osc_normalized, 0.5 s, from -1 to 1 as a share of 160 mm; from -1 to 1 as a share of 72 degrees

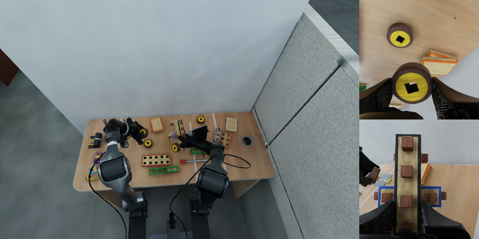R 309 -79 143, 61 67 -42, 51 -75 -43, 31. L 355 139 126, 34 -46 -82, 88 47 10, 51. Camera -173 -37 1026, 56 -3 -83, -4 -100 0

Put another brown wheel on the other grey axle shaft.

[0.000, 0.000, 0.000, 0.000, 0.000, 0.000, 1.00, 0.095, -0.543, 0.530, -0.461, 0.126, 0.267, 0.79]
